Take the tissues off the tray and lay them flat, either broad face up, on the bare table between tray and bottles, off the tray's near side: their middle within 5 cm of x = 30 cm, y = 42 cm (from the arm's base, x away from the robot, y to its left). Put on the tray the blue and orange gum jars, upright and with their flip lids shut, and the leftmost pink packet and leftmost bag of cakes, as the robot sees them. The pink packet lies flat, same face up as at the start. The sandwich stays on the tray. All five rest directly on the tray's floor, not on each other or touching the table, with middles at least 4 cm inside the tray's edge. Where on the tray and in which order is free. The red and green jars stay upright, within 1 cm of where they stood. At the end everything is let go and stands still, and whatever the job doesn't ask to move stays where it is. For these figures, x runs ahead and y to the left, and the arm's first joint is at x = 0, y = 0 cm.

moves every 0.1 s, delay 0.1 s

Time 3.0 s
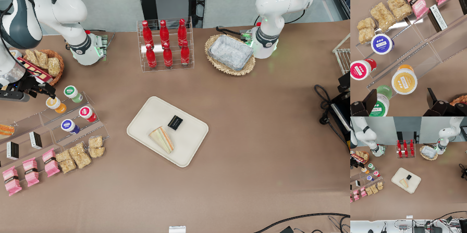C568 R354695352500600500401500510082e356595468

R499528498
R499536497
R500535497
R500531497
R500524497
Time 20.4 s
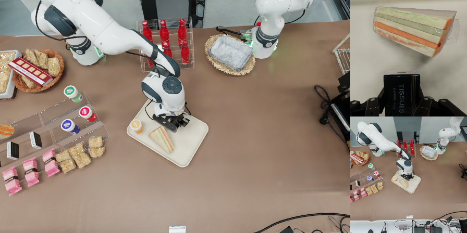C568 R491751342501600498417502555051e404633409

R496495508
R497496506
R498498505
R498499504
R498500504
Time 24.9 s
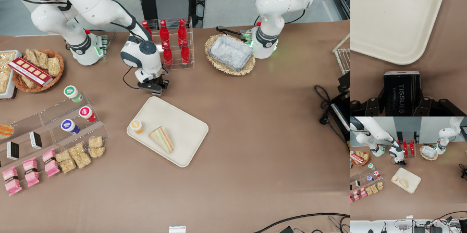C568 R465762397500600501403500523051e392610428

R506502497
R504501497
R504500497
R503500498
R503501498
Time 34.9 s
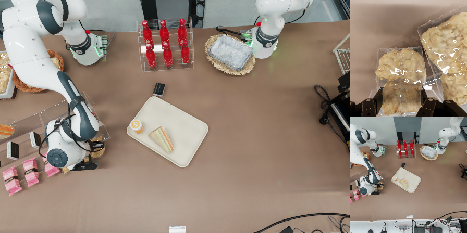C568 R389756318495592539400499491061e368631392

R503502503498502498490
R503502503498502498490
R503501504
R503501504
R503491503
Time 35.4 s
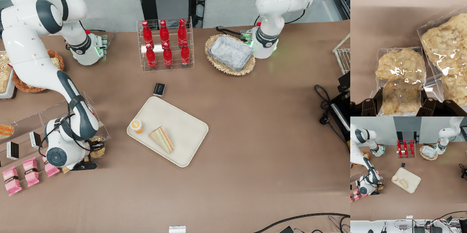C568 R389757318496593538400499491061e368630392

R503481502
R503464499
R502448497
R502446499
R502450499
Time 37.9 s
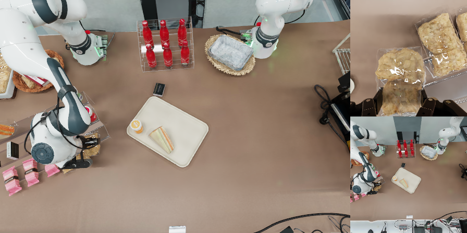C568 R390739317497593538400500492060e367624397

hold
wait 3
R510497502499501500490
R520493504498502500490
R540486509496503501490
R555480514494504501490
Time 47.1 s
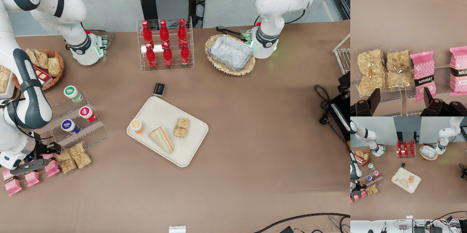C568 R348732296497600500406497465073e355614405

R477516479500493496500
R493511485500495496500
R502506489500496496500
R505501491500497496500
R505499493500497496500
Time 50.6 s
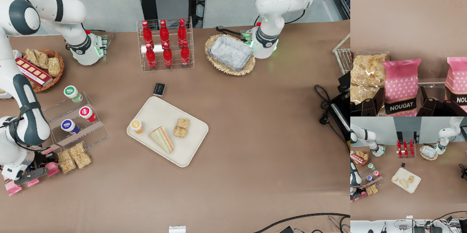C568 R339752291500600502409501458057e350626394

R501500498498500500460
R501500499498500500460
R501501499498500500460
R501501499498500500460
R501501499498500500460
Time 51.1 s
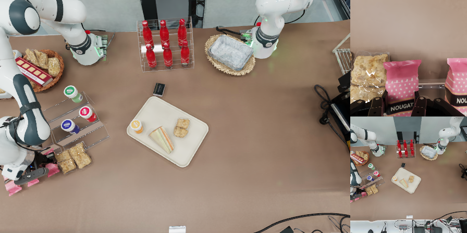C568 R339752291500600502409501458041e350626394

hold
hold
hold
R501501502
R500491503
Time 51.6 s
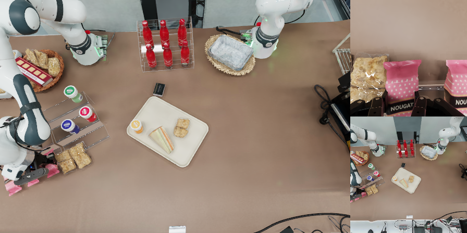C568 R339752290500600501409500458041e350626394

R500481503
R500464503
R500449504
R501447507
R501452509
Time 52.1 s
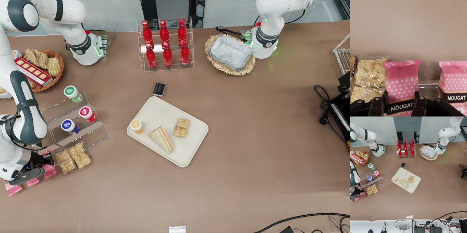C568 R339744288500600498409499458041e350624396

R501467510
R500482510503500500490
R500492510503500500490
R500496510503500500490
R500496509503500500490
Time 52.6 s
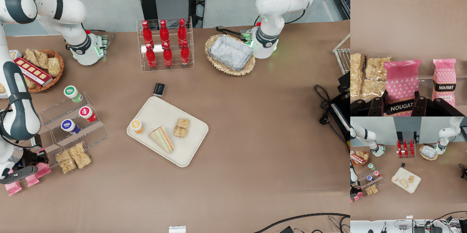C568 R339735288500600498409499458041e350620399

R500495509503500500490
R500495508503500500490
R500495508503500500490
R500495508503500500490
R500495508503500500490
R500495508503500500490
R499494506
R499494504
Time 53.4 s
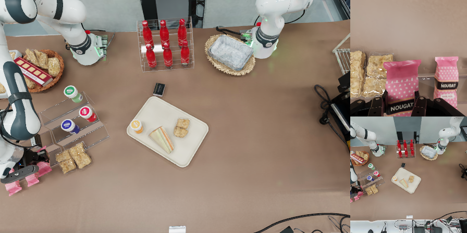C568 R339736290500600500409500458041e350620399

R499495502
R499497501
hold
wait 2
R504490501500501500490
R508481501
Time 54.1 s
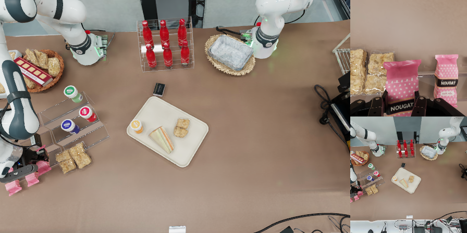C568 R339734291500600500409500458041e351619400

R526469504500506500490
R541461507500509500490
R561458513500514501490
R573459518500517501490
R580463525500519501490
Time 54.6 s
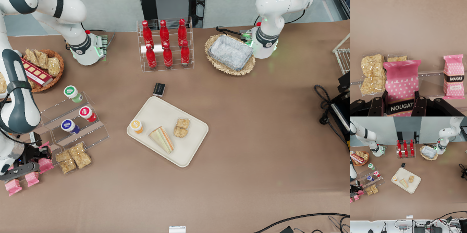C568 R352722292501600500406501465041e354614405

R580467530500519501490
R577471534500520502490
R574473537500521502490
R572475540500522502490
R570475542500522502490
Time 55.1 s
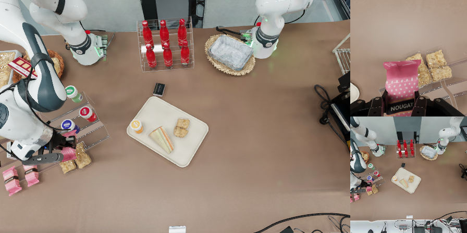C568 R385709302502600501401502487041e362607415

R569476544500522502490
R567477546499522502490
R566481549499522503490
R565485552499522503490
R563492555499522503490
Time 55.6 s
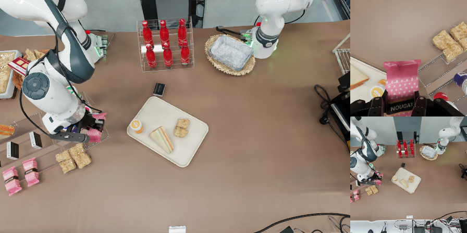C568 R414699319502600501401502512041e367602426

R561499557499522503490
R557511559499522503490
R554521559499521502490
R548538554498520502490
R544550549497519501490
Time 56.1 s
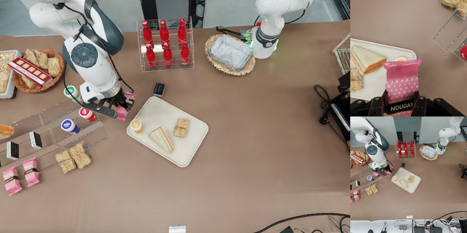C568 R440700342501600503407500536041e371600433

R535566540497516501490
R530576533497514501490
R523586523497511500490
R519592516497509500490
R514591508498506500490
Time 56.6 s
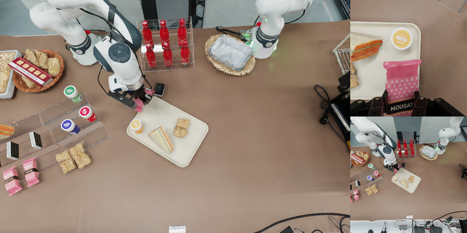C568 R452724359500600502414499551041e376602432

R511589503498505500490
R509573498498504499490
R508559495497503499490
R506543493497502500490
R506532493497502500490
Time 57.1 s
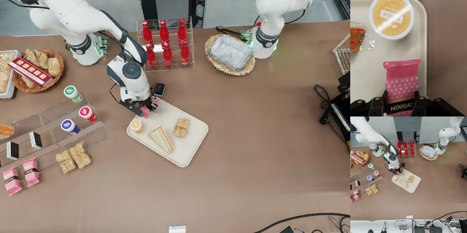C568 R454752362500600503416499554041e384610421

R506519493497502500490
R507511492497502500490
R507507492497502500490
R507505491497502500490
R506506492497502500490
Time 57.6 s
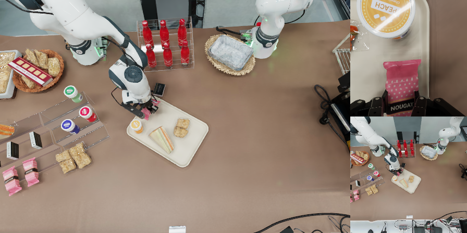C568 R454757362500600503416499554041e386612418

R505506492497502500490
R505507493497501500490
R505507493497501500490
R505506493497501500490
R505506493497501500490
R505506493497501500490
R505506493497502500490
R505506493497502500490
R505506495
R505506495
R504505495
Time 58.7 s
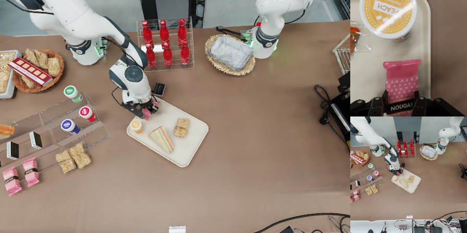C568 R454757362500600501416499555041e387612418

R504505496
R503504496
R503503496
R502503496
R502503497
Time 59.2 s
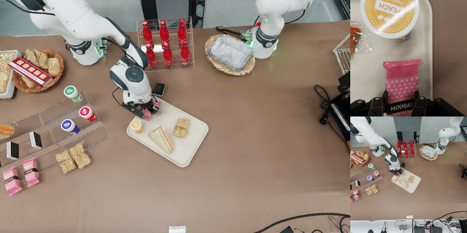C568 R455757361500600501417500555041e387613418

R502503498
R502502498
R502502498
R501502498
R501502498
R501502498
R501502498
R501502498
R501502498
R501502499
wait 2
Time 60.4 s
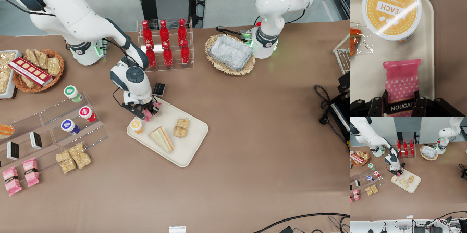C568 R455758361500600500417500556041e388613417

hold
hold
hold
R500499500500500500532
R500500500500500500532
R500500500500500500532
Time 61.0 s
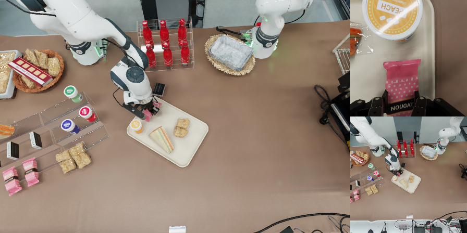C568 R455758360500600500417500556044e388613417

R500500500500500500525
R500500500500500500516
R500500500500500500507
hold
hold
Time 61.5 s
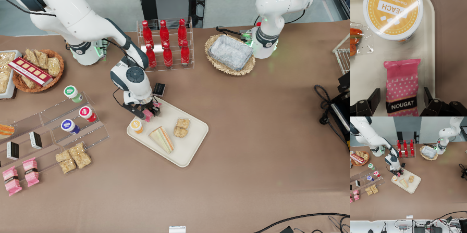C568 R455758360500600500417500556073e388613418

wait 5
R500491501
R500481501
R495462499
R489446499
R471433497
R456427495
R440432493503499500500
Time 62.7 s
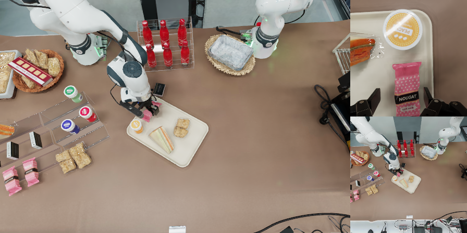C568 R454745356500600497417502556073e383608423

R429440493503498500500
R422450494504498500500
R420458494504498499500
R420464494504498499505
R421468494503498499505
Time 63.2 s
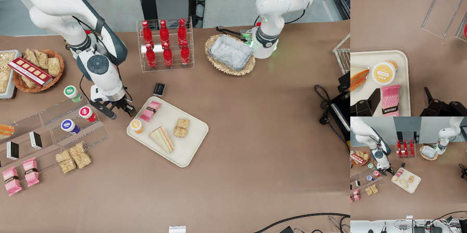C568 R429725346499600497418501557073e371600434

R422471494503498499507
R423473493503498498500
R424475493504498498500
R424476492504498497500
R426478491504498497500
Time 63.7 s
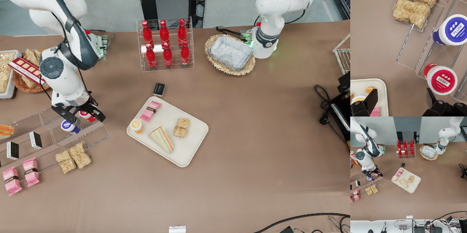C568 R399715337498600497418500557080e363597440

R428479490503498497500
R437483490503498497500
R446487491503497497500
R463496495503497497500
R477503498503497497500
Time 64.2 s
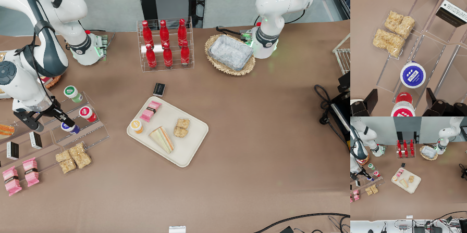C568 R371709330497600497418499558080e358596442

R491505501503497497500
R499504502503497497500
R503502502503498497500
R503500502502498497500
R503500502502498496500
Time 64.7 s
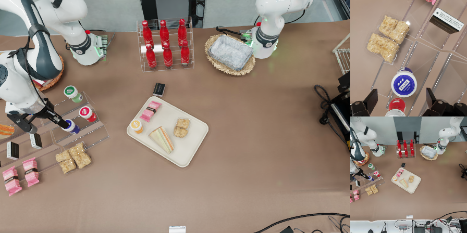C568 R366710329497600498418499557080e357596440

R503500503502498496500
R503500503502498496500
R503499503502498497500
R503499503502498497500
R503500503502498497500
R503500503502498497500
R503500503502498497500
R503500503502498497500
R502508502502498497500
R501516502502498497500
R500527501
R500535500
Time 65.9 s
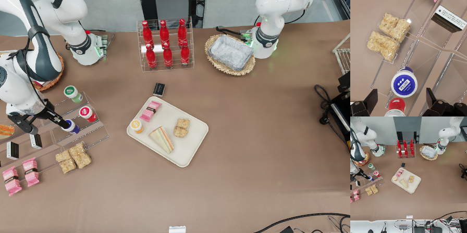C568 R367712329499600500417499556080e357597439

R501535499
R502531500
R502524501
R502519501
R502512502499500498460
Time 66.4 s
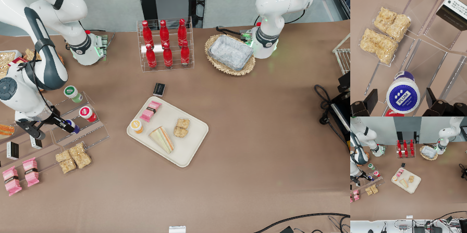C568 R366724329499600501417498556080e359599433

R502507502499500498460
R502503502499500498460
R502501502498499499460
R502501502498499499460
R502501502498499499460
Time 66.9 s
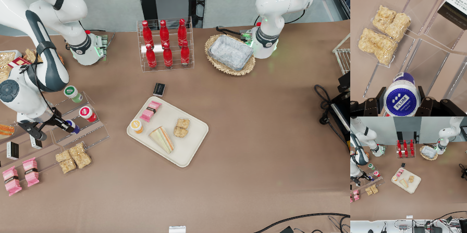C568 R366726329499600501417499556055e359599431

R502501503499499499460
R502501503499499499460
R502501503
R502501503
R502501503
R502501503
R502491503
R502481503
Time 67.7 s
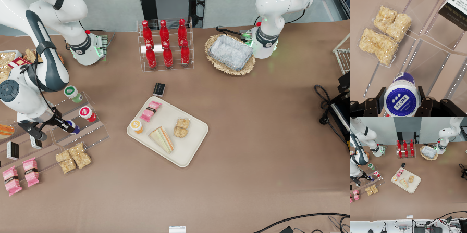C568 R366726328499600501417499555055e359599432

R501464503
R501449504
R500448505
R499452505
R499467505
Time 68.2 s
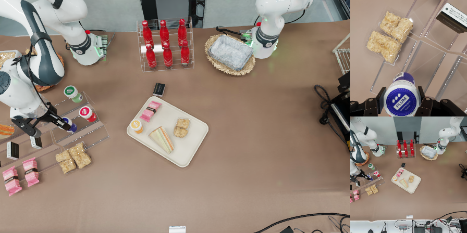C568 R367715328500600499417501555055e358597437

R498481505
R498491504
R498495503
R498495503
R498495503
R498495503
R498495503
R498495503
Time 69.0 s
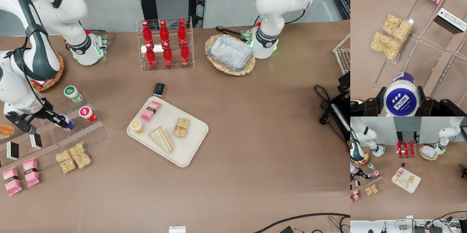C568 R367710329501600499417501555055e357596440

R499495502
R499495500
R499497500
R499498500
hold
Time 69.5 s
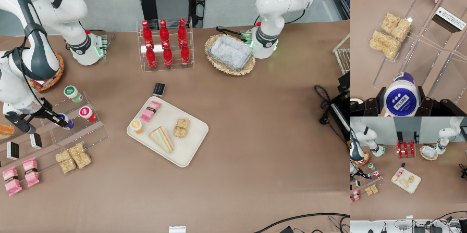C568 R367709329500600500417500555055e357596440

hold
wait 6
R502491501
R504482501
R519473504499497500490
R533468507499495500490
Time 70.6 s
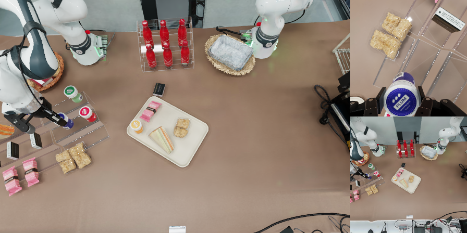C568 R368706329500600501416500555055e357596441

R555473513499492500490
R571480517500490500490
R582490519500489500490
R585498520500488500490
R585504519500488500490
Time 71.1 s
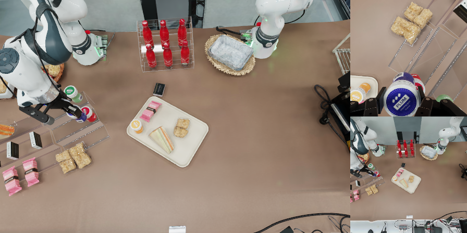C568 R390697334500600500410500543055e360595446

R584506518500488500490
R584508516500489499490
R585509513501489499490
R586510511501489499490
R587510510501488499490
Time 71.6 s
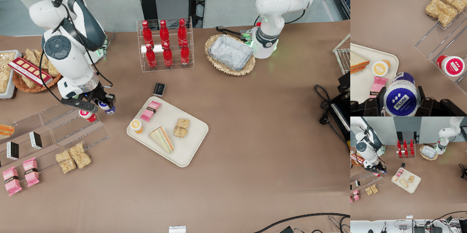C568 R421698343500600500403500525055e365596444

R587512510501488500490
R587513510500488500490
R584522510500489501490
R582531509500489501490
R574548507500491501490
